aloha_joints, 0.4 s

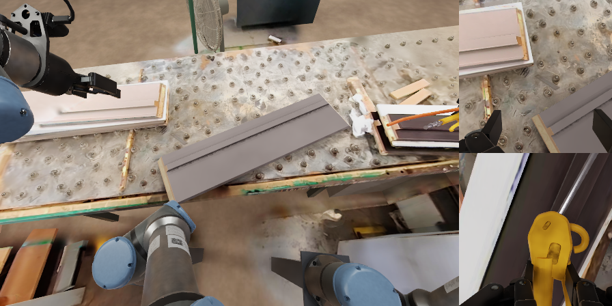R joints -120 -129 -61 -80 90 34, 585 -795 171, -1 0 -100, -90 -43 1, 32. L joints -45 -54 -111 -85 69 39, 376 366 419, 47 -3 -88, 2 -100 4, 87. Camera 58 -4 766, 45 8 -89, 10 -99 -4
[-0.780, -0.950, -1.937, -1.485, 1.211, 0.686, 1.00, -2.096, -2.249, -1.066, -1.398, 1.571, 0.591, 0.36]

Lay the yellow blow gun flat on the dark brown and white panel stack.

[-0.780, -0.950, -1.937, -1.485, 1.211, 0.686, 1.00, -2.105, -2.252, -1.073, -1.387, 1.571, 0.635, 0.00]
